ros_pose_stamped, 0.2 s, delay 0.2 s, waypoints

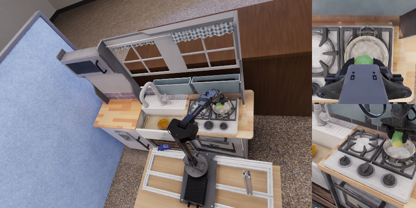R 336 -69 99, 33 0 -94, 3 -100 1, 33. Camera -202 -259 966, 45 49 -75, 27 -87 -41
pose: {position: {x: 0.3360, y: -0.0686, z: 0.0985}, orientation: {x: 0.986, y: 0.015, z: 0.168, w: 0.005}}
gripper: {position: 0.0329}

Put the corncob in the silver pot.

pose: {position: {x: 0.3354, y: -0.0718, z: 0.0994}, orientation: {x: 0.985, y: 0.011, z: 0.174, w: 0.006}}
gripper: {position: 0.0273}
